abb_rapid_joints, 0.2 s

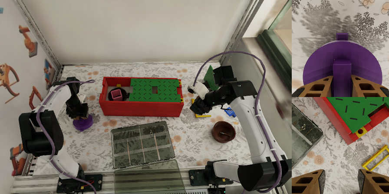R joints 4 75 81 -75 -21 -42, 265 -225 236, 31 38 -87, 77 -64 -1, 39. L joints 3 102 77 -69 -1 1, 303 323 74, -9 0 -100, 6 -100 0, 18. Camera -102 16 879, 54 -3 -84, -5 -100 1
T_ROB_R: MoveAbsJ [4.4,74.7,80.6,-74.7,-21.1,-41.5], vmax, fine, tool0;
T_ROB_R: g_MoveTo 38.9;
T_ROB_L: MoveAbsJ [3.3,102.5,76.8,-69.0,-1.3,0.8], vmax, fine, tool0;
T_ROB_L: g_MoveTo 18.0;

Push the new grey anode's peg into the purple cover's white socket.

T_ROB_R: g_MoveTo 40.4;
T_ROB_L: MoveAbsJ [3.6,104.1,75.1,-72.4,-1.6,-0.1], vmax, fine, tool0;
T_ROB_L: g_MoveTo 0.0;
